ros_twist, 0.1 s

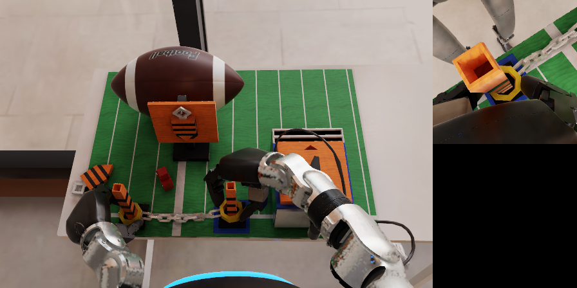R 306 -1 32, -49 25 -83, 58 81 -10, 39, tips -14 60 129, -15 108 127, -48 44 59. L 309 184 28, 31 -49 -81, 83 55 -2, 39, tips 11 63 125, 12 111 132, 47 44 55. Camera 3 -6 757, 52 3 -85, -3 -100 -5

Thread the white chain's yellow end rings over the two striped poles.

right_twist: {linear: {x: 0.000, y: 0.000, z: 0.000}, angular: {x: 0.00, y: 0.00, z: 0.00}}
right_gripper: {position: 0.000}
right_thumb: {thumb_x: 0.000, thumb_y: 0.000, thumb_z: 0.000}
right_index: {index_x: 0.000, index_y: 0.000, index_z: 0.000}
right_middle: {middle_x: 0.000, middle_y: 0.000, middle_z: 0.000}
left_twist: {linear: {x: 0.005, y: 0.003, z: -0.001}, angular: {x: 0.00, y: 0.00, z: 0.00}}
left_gripper: {position: 0.000}
left_thumb: {thumb_x: 0.000, thumb_y: 0.000, thumb_z: 0.000}
left_index: {index_x: 0.000, index_y: 0.000, index_z: 0.000}
left_middle: {middle_x: 0.000, middle_y: 0.000, middle_z: 0.000}
